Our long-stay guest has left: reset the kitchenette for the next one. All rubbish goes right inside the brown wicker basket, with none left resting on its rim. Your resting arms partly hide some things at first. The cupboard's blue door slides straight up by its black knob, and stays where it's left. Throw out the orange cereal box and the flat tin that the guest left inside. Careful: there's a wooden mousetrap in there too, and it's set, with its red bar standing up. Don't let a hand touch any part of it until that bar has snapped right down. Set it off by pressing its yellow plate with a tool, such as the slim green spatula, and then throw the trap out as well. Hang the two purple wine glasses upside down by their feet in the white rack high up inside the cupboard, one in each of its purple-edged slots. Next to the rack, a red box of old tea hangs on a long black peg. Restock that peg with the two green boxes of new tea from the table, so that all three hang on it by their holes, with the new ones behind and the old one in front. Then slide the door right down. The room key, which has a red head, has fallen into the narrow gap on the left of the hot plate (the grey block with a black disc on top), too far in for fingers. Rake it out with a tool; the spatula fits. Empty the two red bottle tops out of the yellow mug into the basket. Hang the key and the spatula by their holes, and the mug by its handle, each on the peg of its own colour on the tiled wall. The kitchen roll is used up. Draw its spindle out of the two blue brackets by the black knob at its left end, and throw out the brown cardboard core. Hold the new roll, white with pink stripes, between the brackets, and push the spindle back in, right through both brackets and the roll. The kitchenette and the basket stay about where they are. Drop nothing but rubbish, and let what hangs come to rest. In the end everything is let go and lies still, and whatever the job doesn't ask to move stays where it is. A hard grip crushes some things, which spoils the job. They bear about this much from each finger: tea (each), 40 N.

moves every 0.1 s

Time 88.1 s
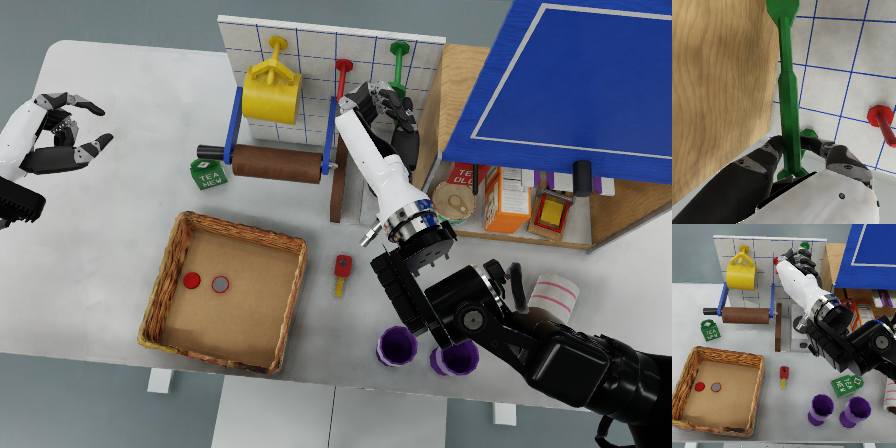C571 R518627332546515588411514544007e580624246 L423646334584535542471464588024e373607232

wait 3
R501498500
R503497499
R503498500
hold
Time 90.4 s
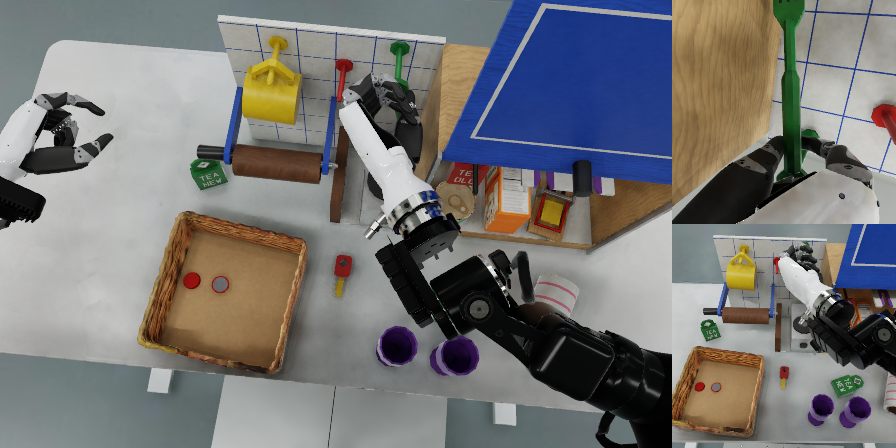C571 R519626334545515588411514543007e580623246 L423646334584535542471464588025e373607232

R502499505
R501499505
R500500500
R500500500
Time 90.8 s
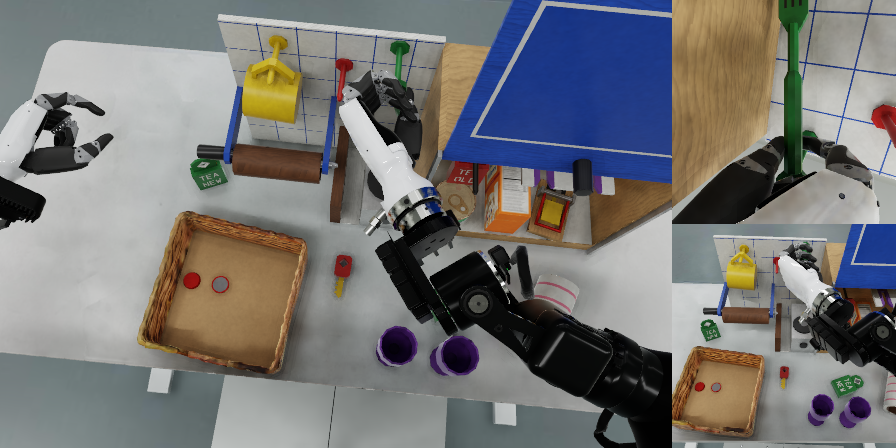C571 R519627335545515588411514543006e580623246 L423646334584535542471464588025e373607232

R500500500
R502499499
R502499498
R502500499
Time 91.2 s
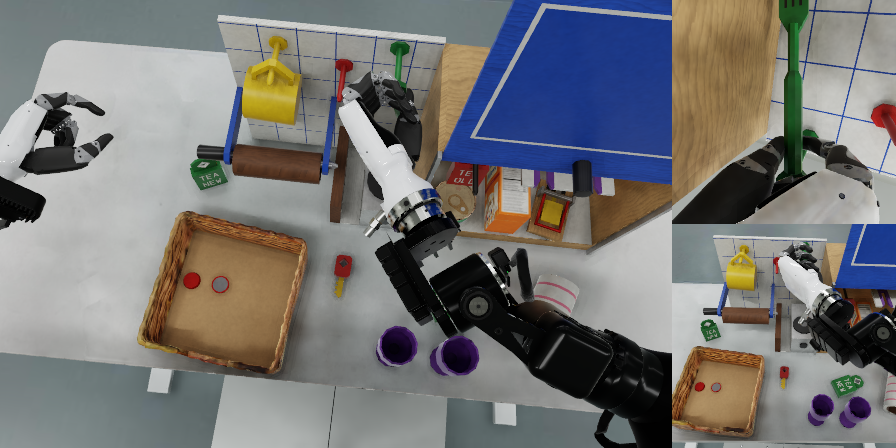C571 R519626335545515588411514543006e580623246 L423646334584535542471464588025e373607232

hold
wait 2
R500500500503500502497
R498500500506500503497
R497500500508501504497
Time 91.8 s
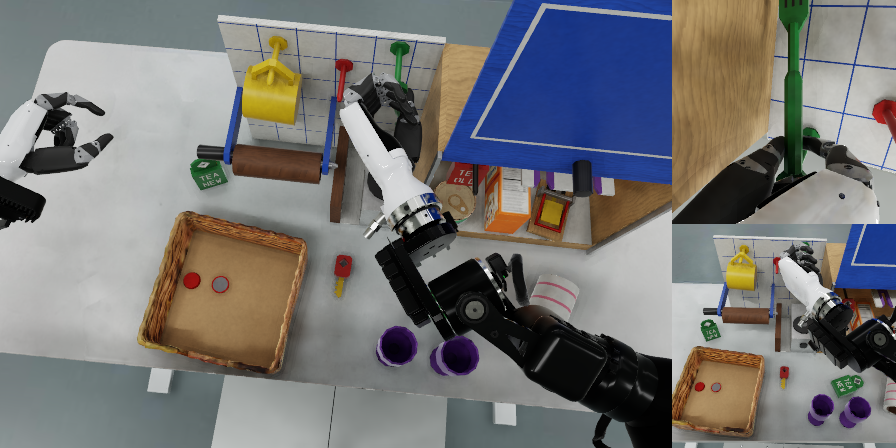C571 R519626335545511588411509545006e580626245 L423646334584535542471464588025e373607232

R496500499508501505497
R495500499507500505497
R495500499507500504497
R495500500508501504497
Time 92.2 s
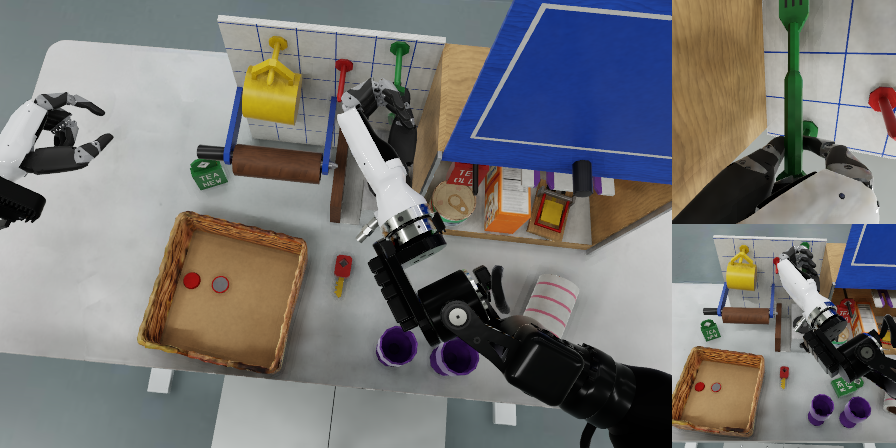C571 R518625335546503589411498546006e578631243 L423646334584535542471464588025e373607232

R495500500508500505497
R496502500506500504497
R497504500505501503497
R496503501505501504497
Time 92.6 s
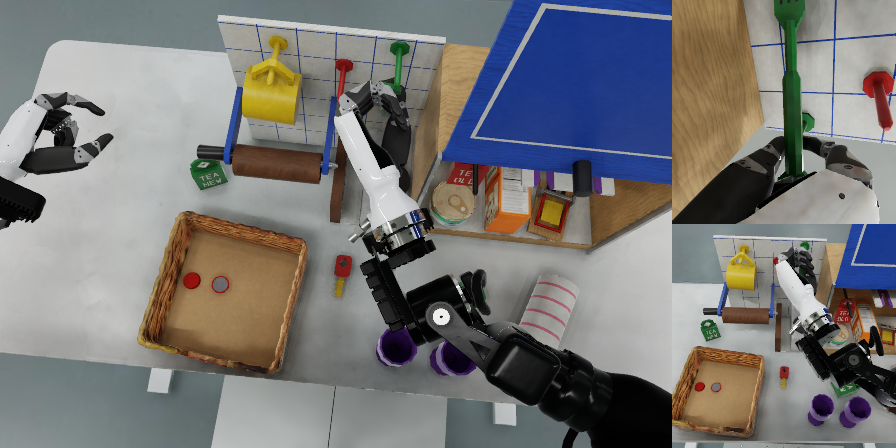C571 R517625335547496588412489546006e574635241 L423646334584535542471464588025e373607232

R496503501505500504497
R497502501506500503498
R497502501505500503498
R496503502505501504498
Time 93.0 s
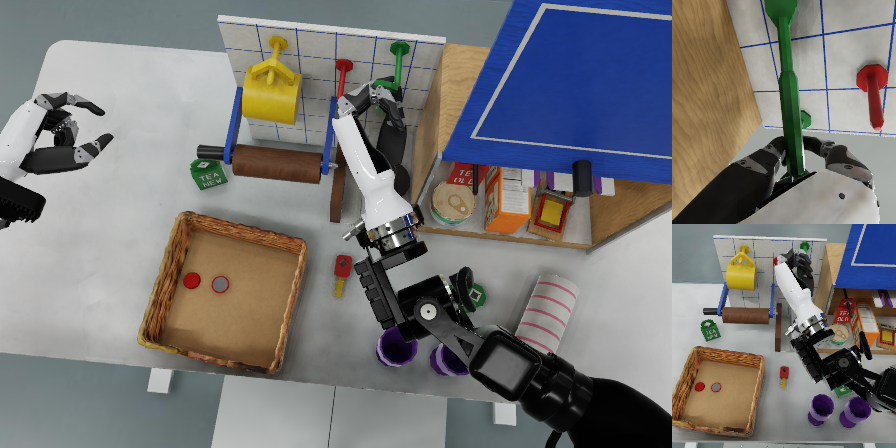C571 R516625336547490588413480545005e571638240 L423646334584535542471464588025e373607232

R496502502505501504498
R496503501505500503498e491503501
R496501501506500503498e492501502
R497500502506501503498
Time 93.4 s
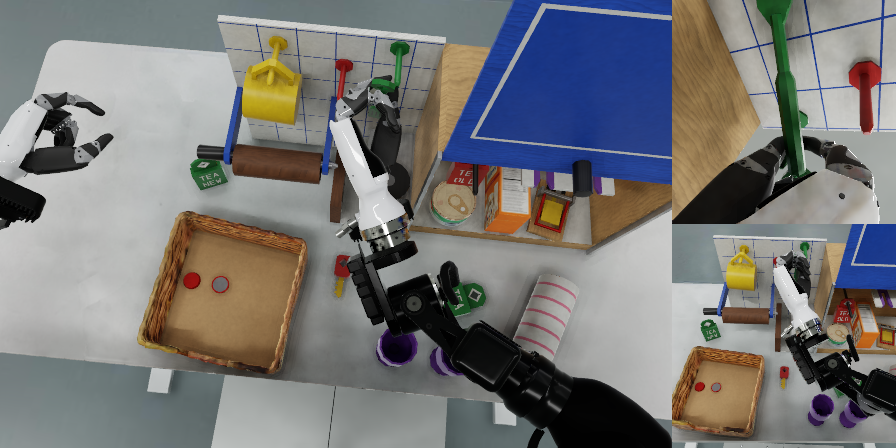C571 R515625336549485586414472544005e568640240 L423646334584535542471464588025e373607232

R496499502505500503498
R497501501502500502499
R498502500
R500502497497499499499
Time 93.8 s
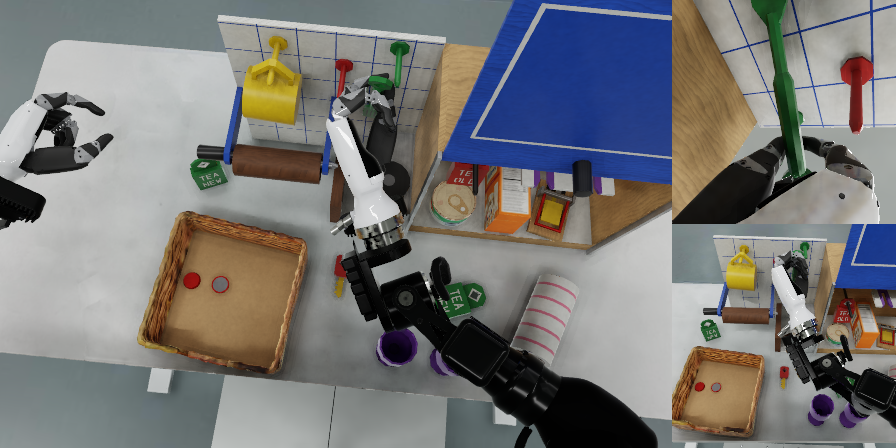C571 R514625337549484586415470543004e566641240 L423646334584535542471464588025e373607232

R502502495494499498499
R504501494493499498499
R504500494493499497499e518487504
R504499495493499497499e518486504
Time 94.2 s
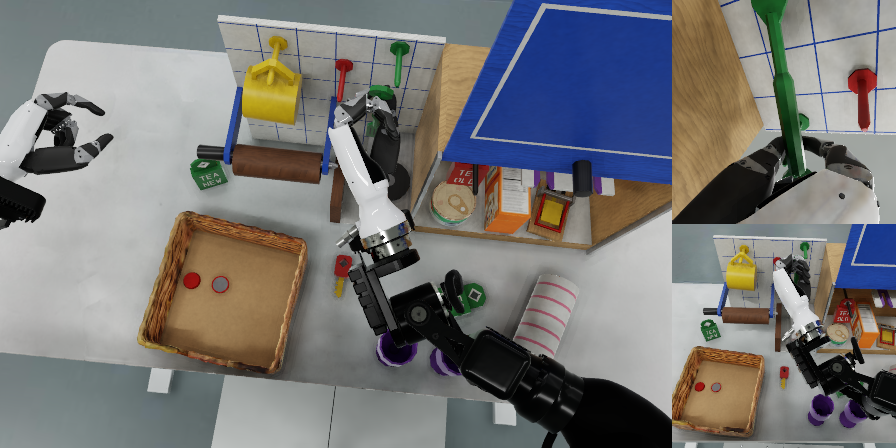C571 R515627334547492588413477544004e571638240 L423646334584535542471464588025e373607232

R506496496494499497499
R505498495494498497499
R504500496494498497499
R503500498494498497499
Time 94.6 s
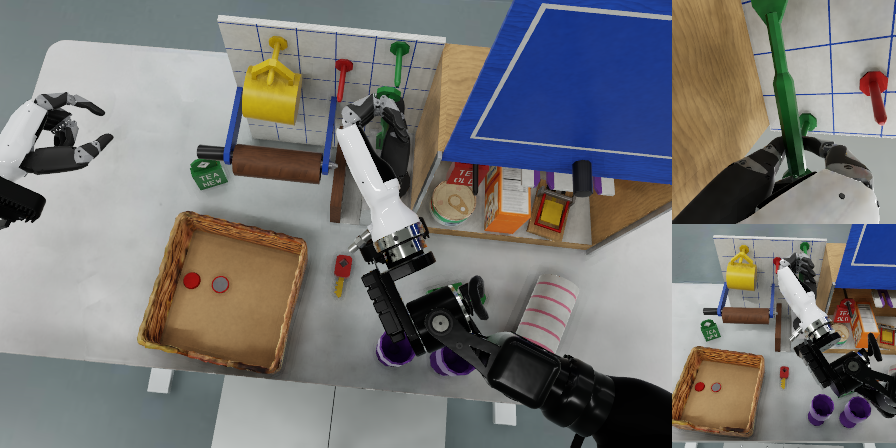C571 R517627333545499589412485544004e577634241 L423646334584535542471464588025e373607232

R503500498493499497499
R503499498494499498499
R503498499494499498499e506498498
R503500499494498497499e505499497
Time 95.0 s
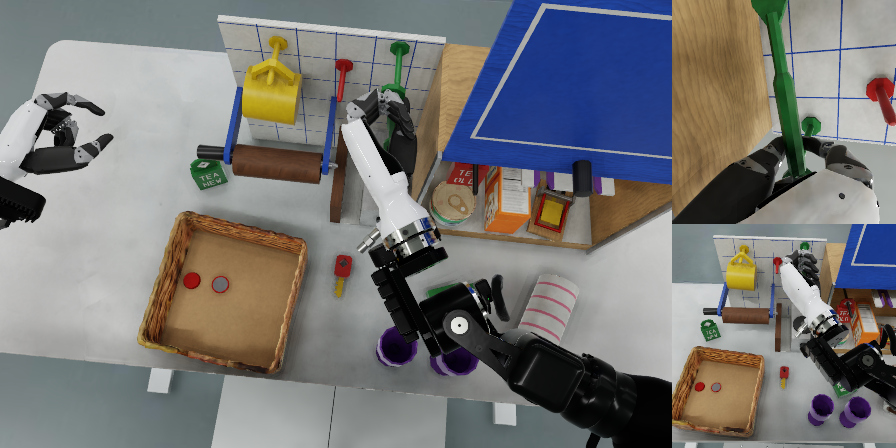C571 R518626332544506590410492544004e579631241 L423646334584535542471464588025e373607232

R502503498493498497499
R504503500495499498499
R502498502498499499499
hold
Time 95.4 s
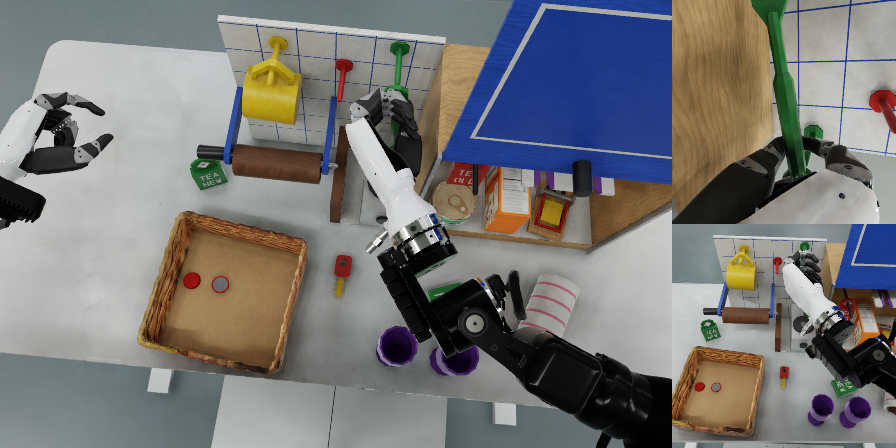C571 R519628332542510590410497543004e581630241 L423646334584535542471464588025e373607232

Re498505498
Re497505498
R498504498
R499501500
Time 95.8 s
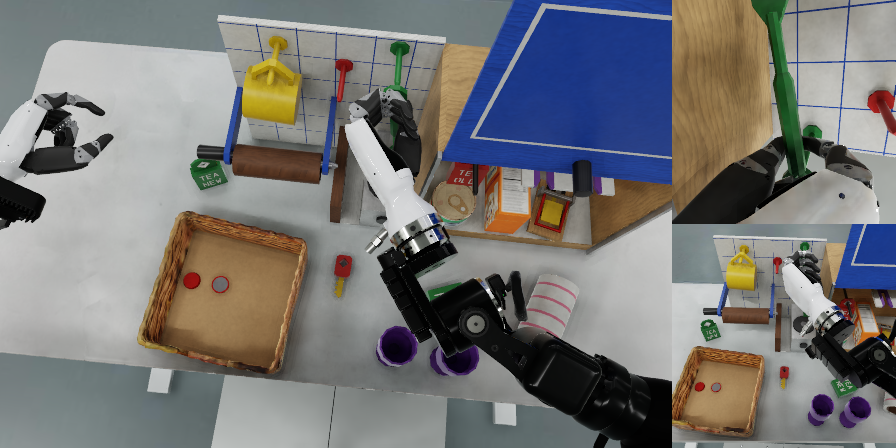C571 R519628332542511590410497543004e581631240 L423646334584535542471464588025e373607232

hold
hold
hold
hold
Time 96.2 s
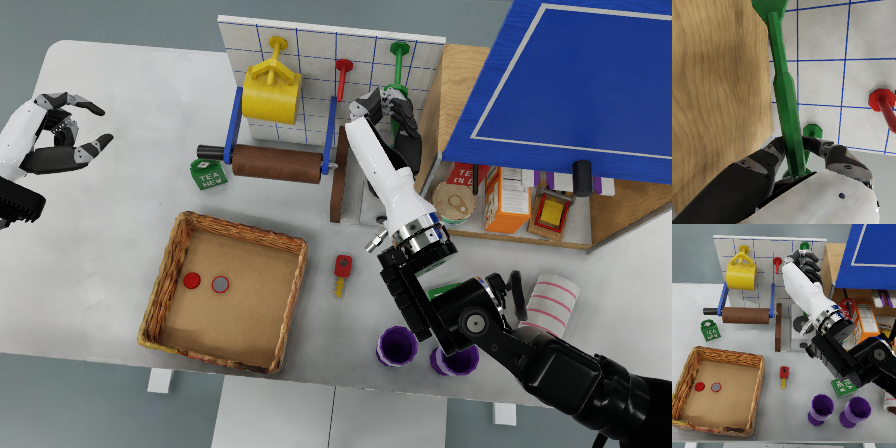C571 R519627332542510590410497543004e581631240 L423646334584535542471464588025e373607232

hold
R501500501
R502500503
R502500504
R502500504
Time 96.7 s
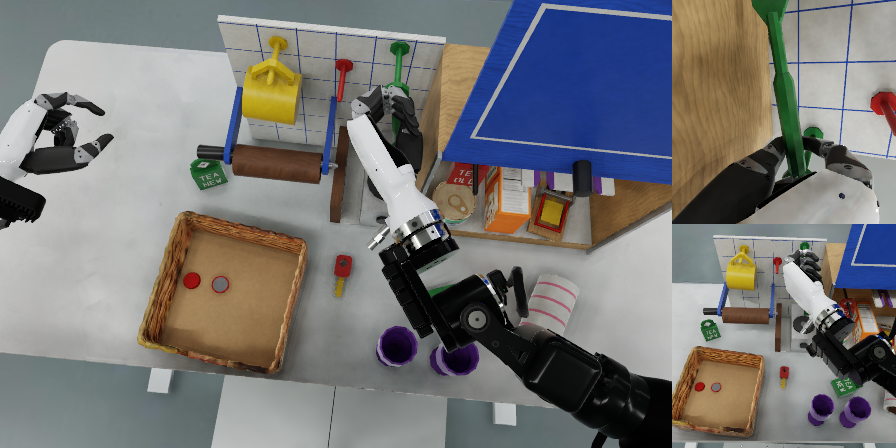C571 R520628333542511590410497543004e580631240 L423646334584535542471464588025e373607232

R500499503e497505498
R500498501e497505498
R499503499
hold
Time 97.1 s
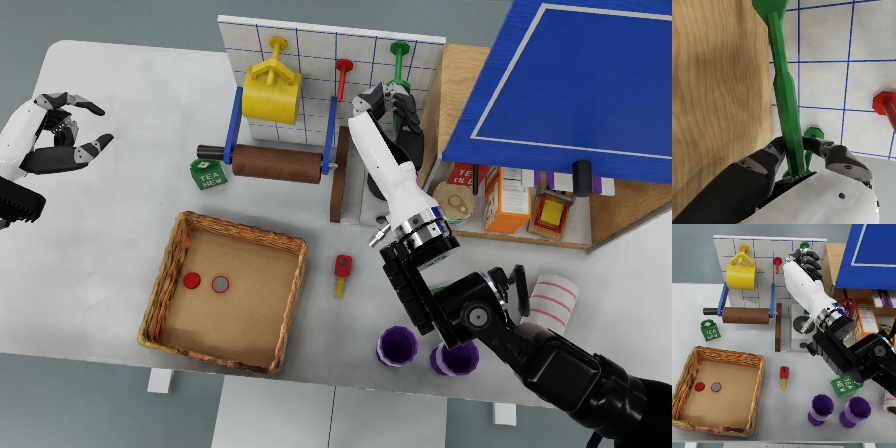C571 R520628334542510590410497543004e580632240 L423646334584535542471464588025e373607232

hold
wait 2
R499499502
R499499503
R500499504
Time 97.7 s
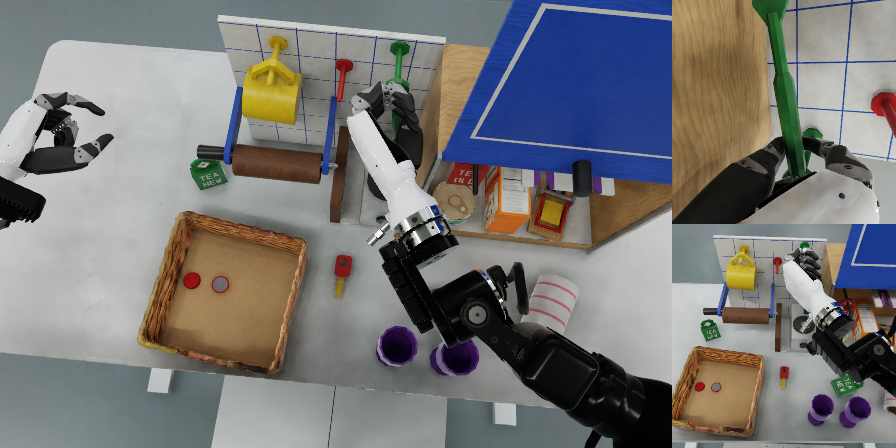C571 R520628334542511590410497543004e580632240 L423646334584535542471464588025e373607232

R500499504
R500499503
hold
hold
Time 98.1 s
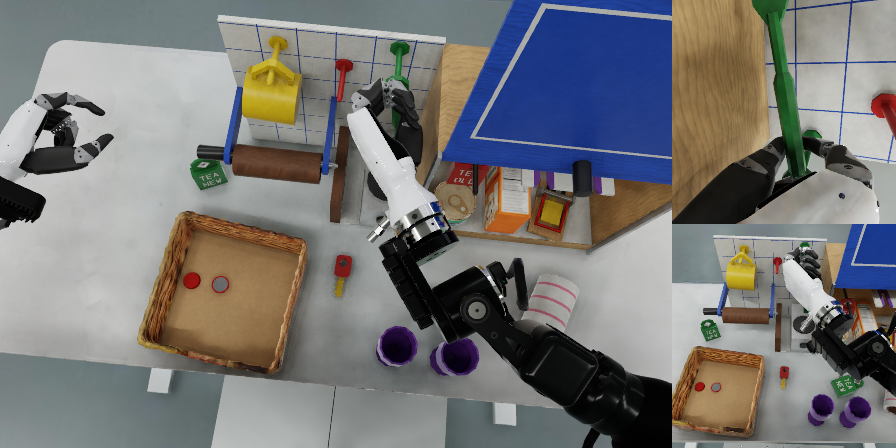C571 R520628335542511590410497543004e579632240 L423646334584535542471464588025e373607232

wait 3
R501500500
R501501501
R501501503
R501501504
R501501504
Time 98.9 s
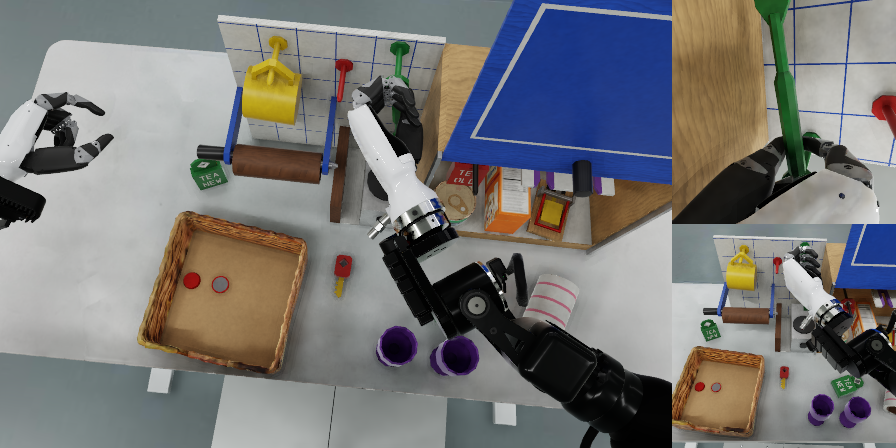C571 R520628336542510590410497543003e579632241 L423646334584535542471464588025e373607232

R501500502e497505498
Re498505498
R500500500
hold
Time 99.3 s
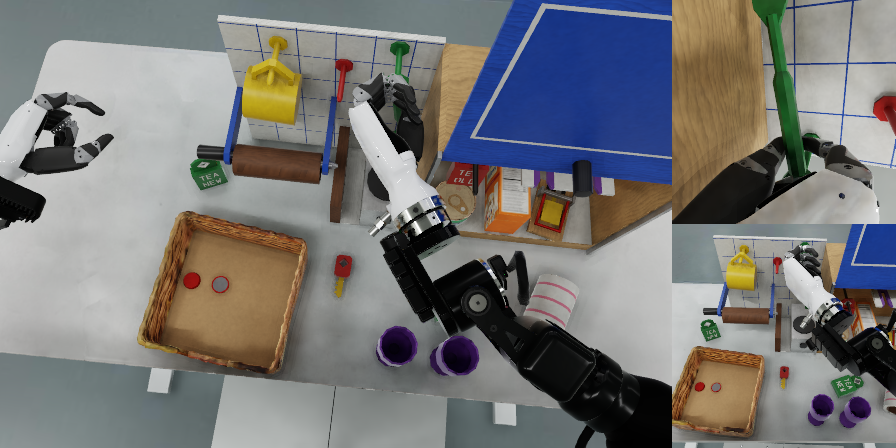C571 R520628337542511590410497543003e578633240 L423646334584535542471464588025e373607232

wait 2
R500502500
R500503500
R500503500
R500503500
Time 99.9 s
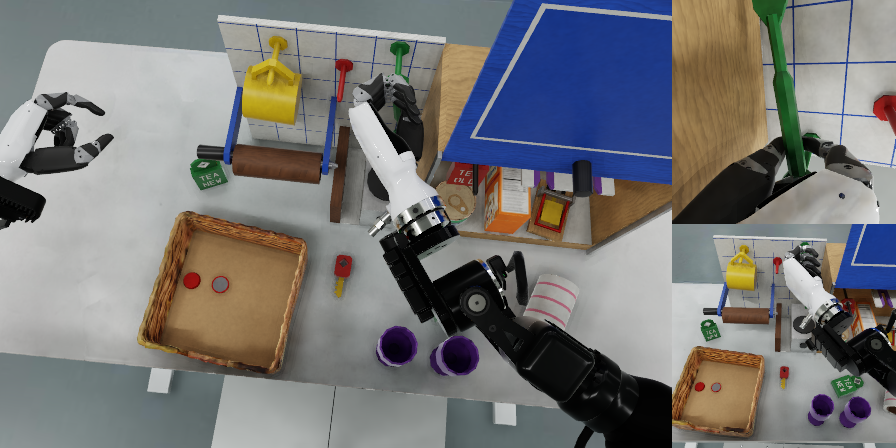C571 R520628337542510590410497543003e578634240 L423646334584535542471464588025e373607232

R500503500
R500503500
R500502499
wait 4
R501501502
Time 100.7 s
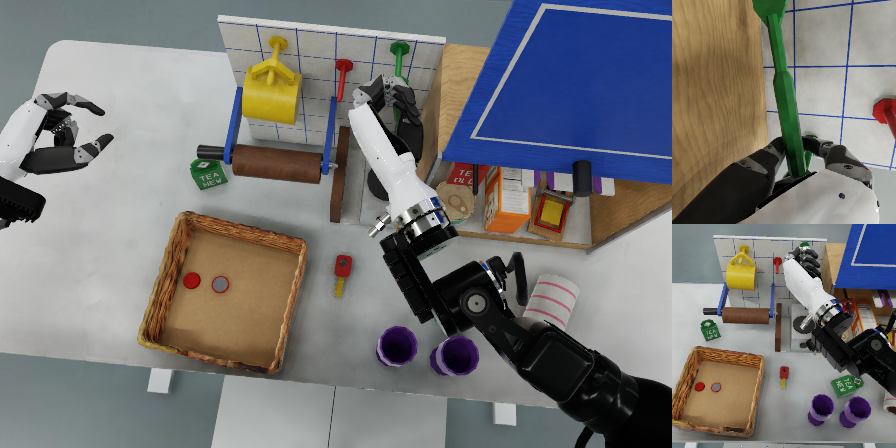C571 R520628337542510590410497543003e578634240 L423646334584535542471464588025e373607232

R501501503
R501501504
R500500504
R501501504
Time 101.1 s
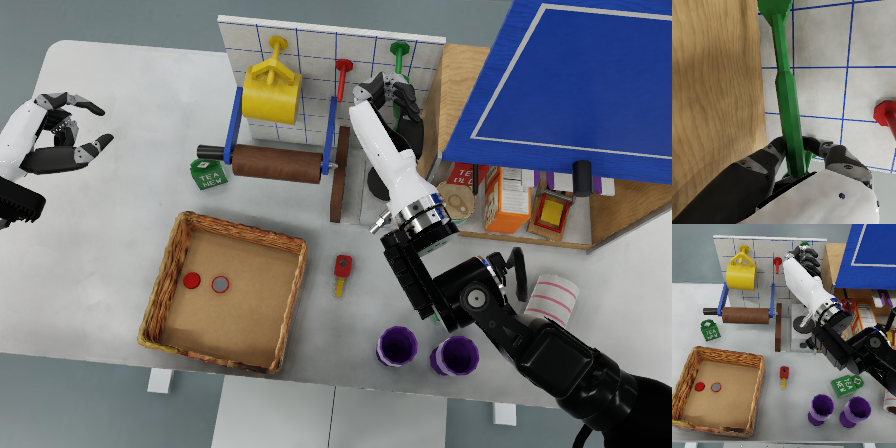C571 R520629338542510590410497543003e578634240 L423646334584535542471464588025e373607232

R501501504
R501501503
hold
hold
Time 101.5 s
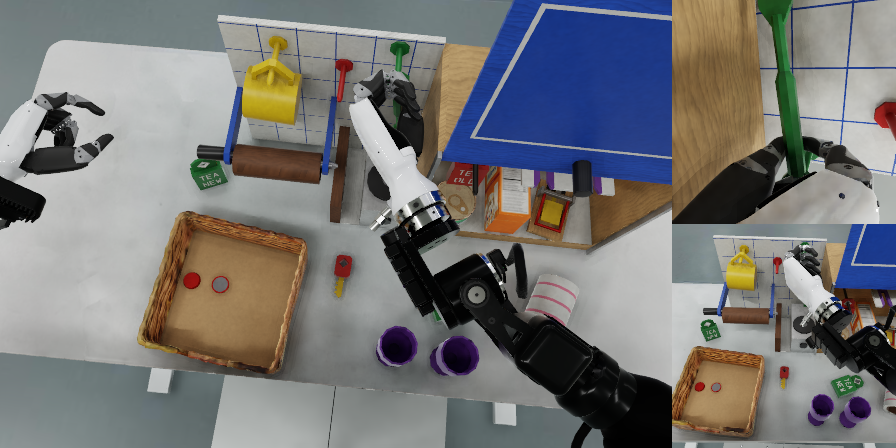C571 R520629339542510590410497542003e578633241 L423646334584535542471464588025e373607232

hold
R501501502
R501500503
R501500504
R501500504
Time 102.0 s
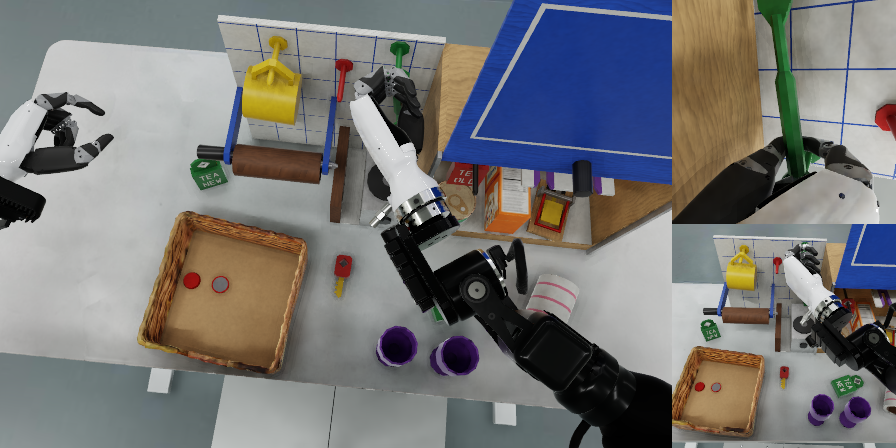C571 R520629340542510590410497543003e577633241 L423646334584535542471464588025e373607232

R500499503
hold
hold
hold
hold
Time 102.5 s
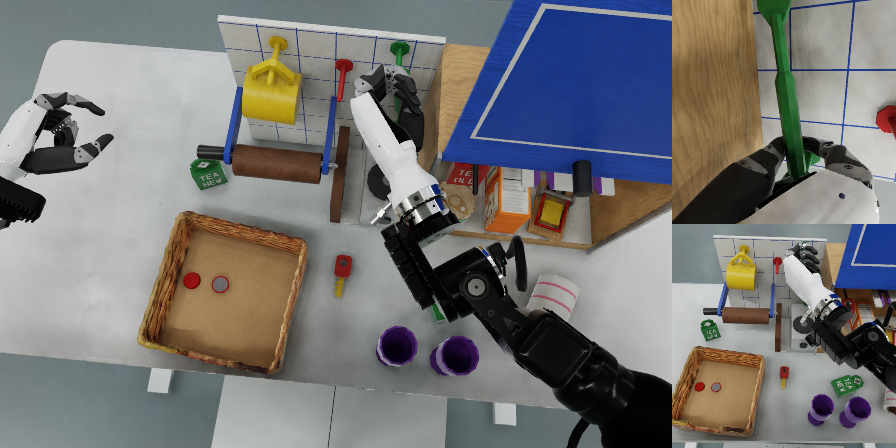C571 R521629340542511590410497543003e577633241 L423646334584535542471464588025e373607232

R500499500500500500536 L512502497501506506500
R500499500500500500536 L525504494501511511500
R500499500500500500520 L531502491501512512507
R500499500500500500505 L534500488501512511507
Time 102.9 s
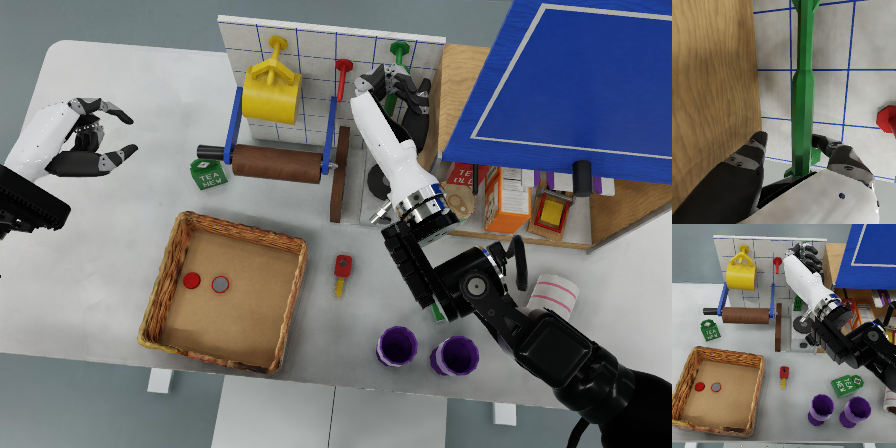C571 R521629341542511590410497543030e577633241 L434647331583547530490460591027e373607234

L525498491501508508505
R496499493 L525499493501507507505
R492499486 L531502492500508509505
R493500489 L523501494500506505500
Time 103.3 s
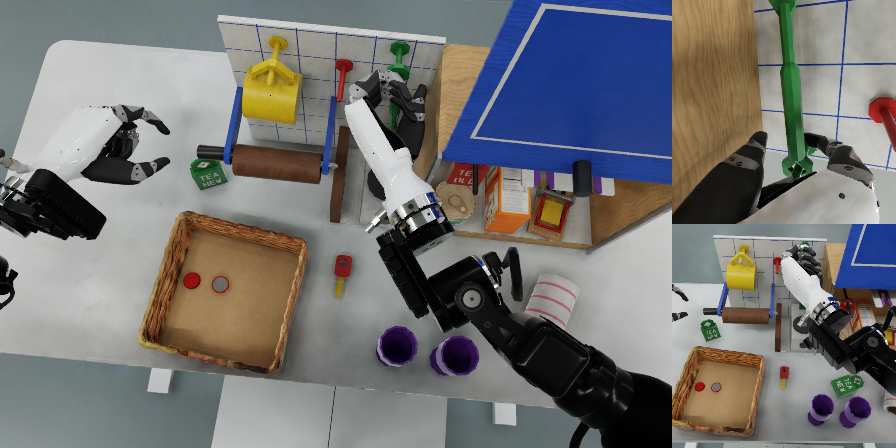C571 R519628338542510590410497543030e577633241 L444648327579557522504459591029e374607237

R494500486 L519503499501505503500
R492499478 L520510502501505505500
R489500477499499498500 L514506502501503503500
R489502481498498496500 L505501501
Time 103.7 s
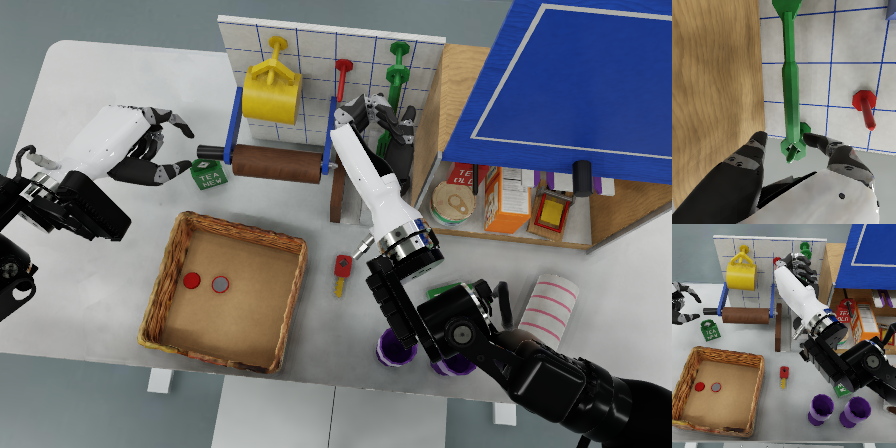C571 R515628330542511590409500542030e578633241 L450650327578560518511458590029e376609239

R486502480498496491500
R483501476498494487500
R484500478499493485508
R486500481501492484508
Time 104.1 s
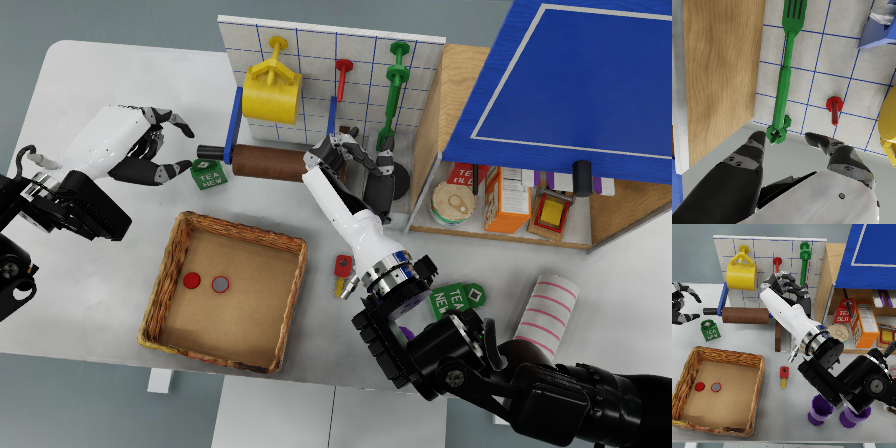C571 R508630320535507593408519533034e579629243 L450650327578560519511458590029e376609239

R488503484501492484507
R490504486500492484505
R491504488500492483508e506468513
R492504490501491483507e505464515
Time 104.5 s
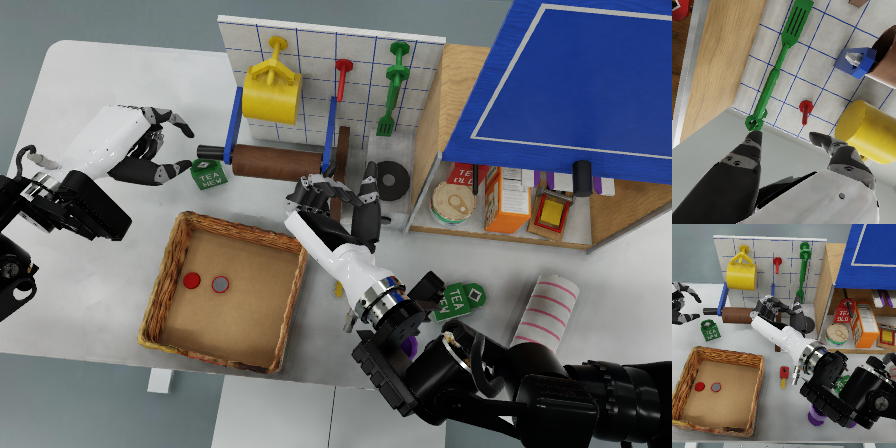C571 R503635314524501597412542521040e581620247 L450650327578560519511458590029e376609240

R494497494503492484507
R494502493502492483506
R493505492501491483506
R494505493501491484505e499466509
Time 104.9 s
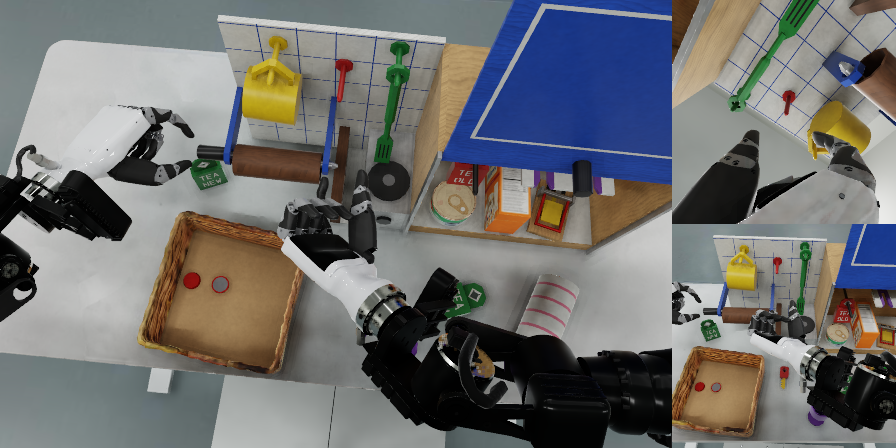C571 R500638310511497599423562510045e582611250 L450650327577560519511458590030e376609240

R495507494501491484506e497462509
R495498498503490484506
R495503498502490484506
R496507498501491484505
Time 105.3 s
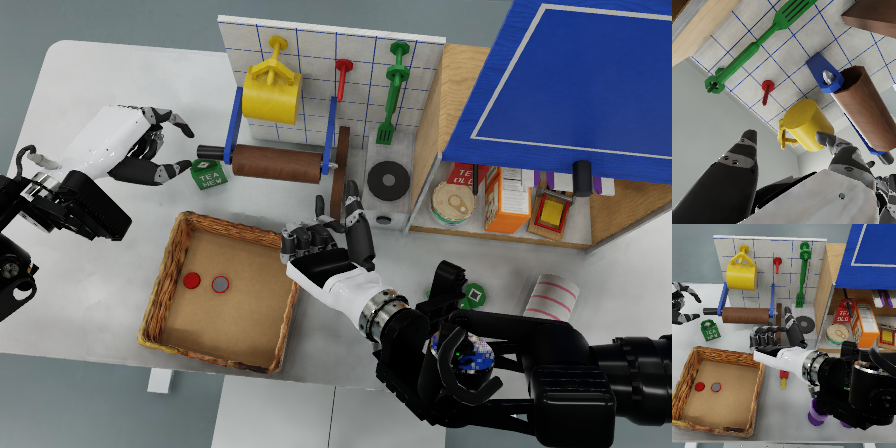C571 R498641308495496600439579500050e580599253 L450650327577560519511458590030e376609240

R496509499500491484508e489469506
R495509499501491484508e486466506
R493501503503490484507
R493507501501489484505
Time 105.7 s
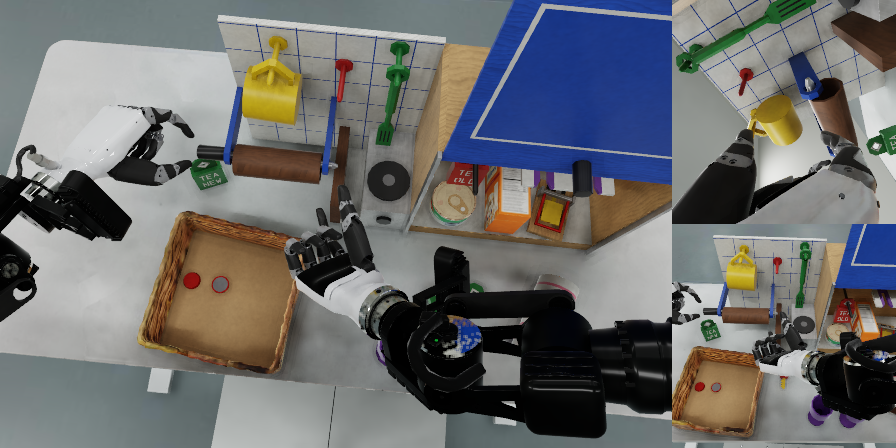C571 R497646307481499598460591493056e575589255 L450650327577560519511458590030e376609240

R494510504501489485500
R493512505501490485500e481480504
R493513509502490485500e477481505
R488510513504488485500
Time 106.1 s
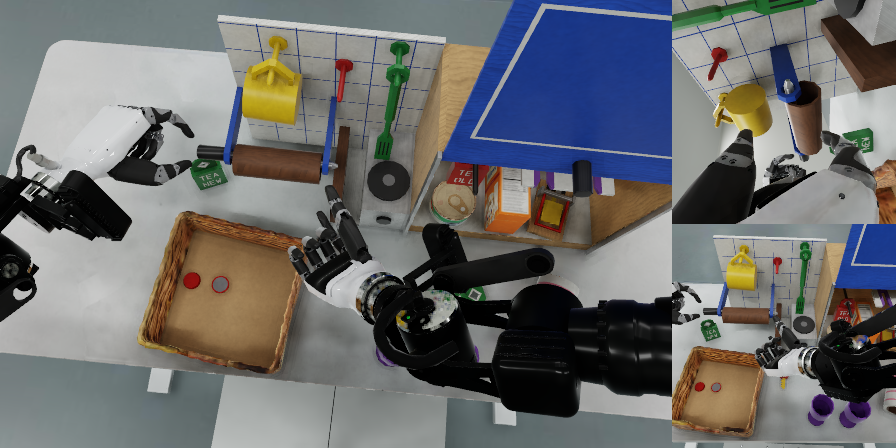C571 R495652309468504595480597489057e569583256 L450650327577560519511458590030e376609240

R491510514503491488500
R492509512502494492500
R494508510502495494500
R496506507502497496500
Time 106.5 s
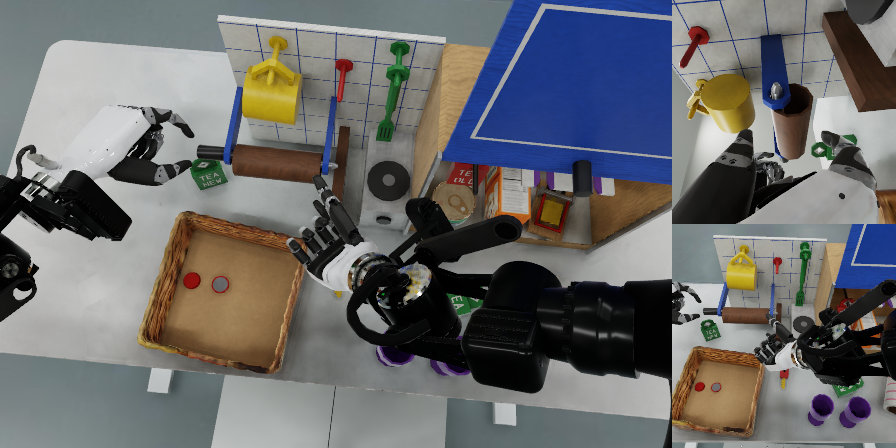C571 R492656314459506591495600492057e563583258 L450650327577560519511458590030e376609240

R497504506501498497500
R497504505
R497503506501499499500
R498504505501498499500
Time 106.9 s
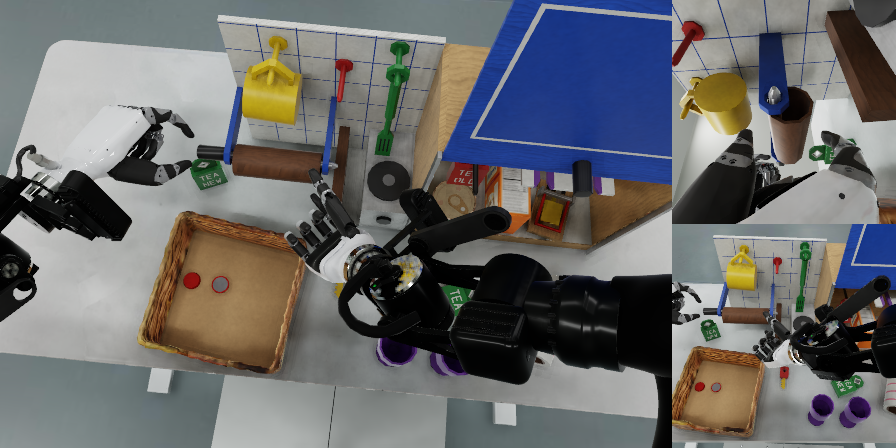C571 R491657317457505590498600493057e561583259 L450650327577560519511458590030e376609240

R498505504501499498500
R499505504e493500501
R499505502500499499500
R498500502
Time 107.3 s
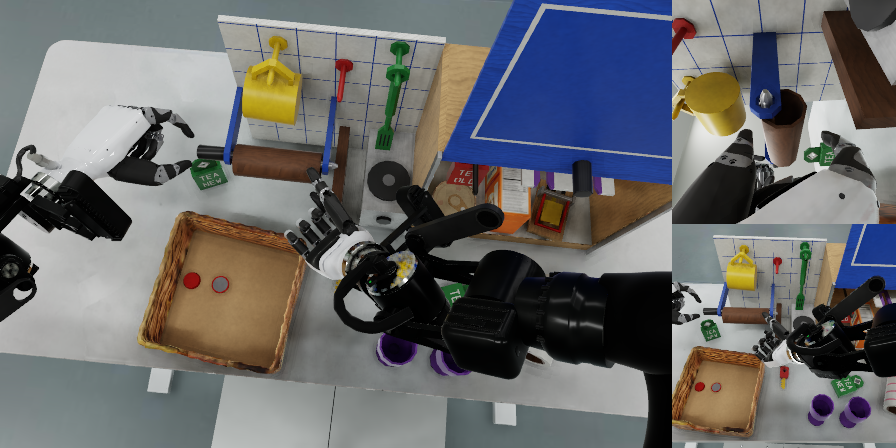C571 R491658318456505590499600494057e559583259 L450650327577560519511458590030e376609240

hold
hold
hold
hold
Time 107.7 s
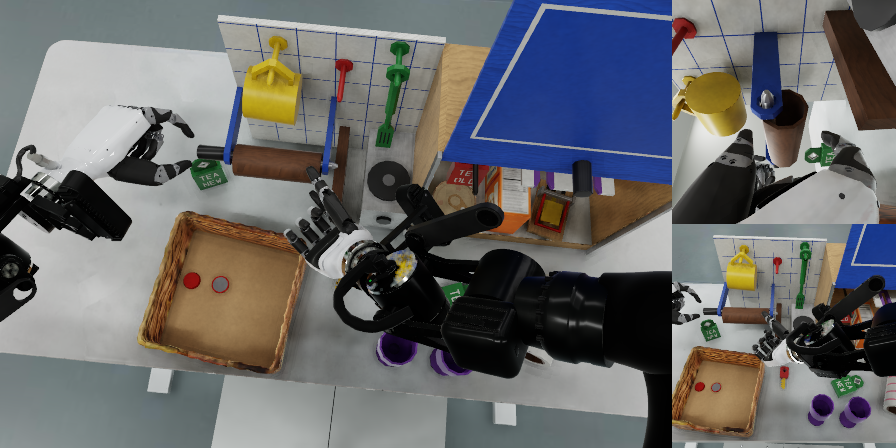C571 R491658318456505590499600494057e559583259 L450650327577560519511458590030e376609240

hold
hold
hold
hold
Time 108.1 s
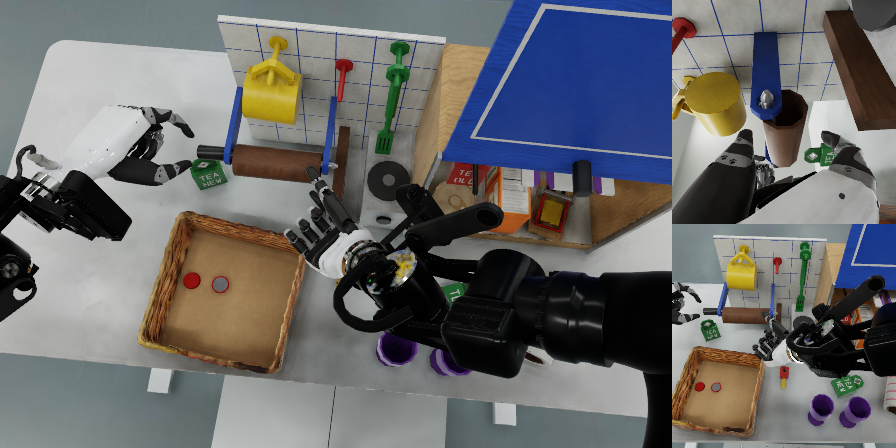C571 R491658319456505590499600494057e559583259 L450650327577560519511458590030e376609240

hold
hold
hold
hold
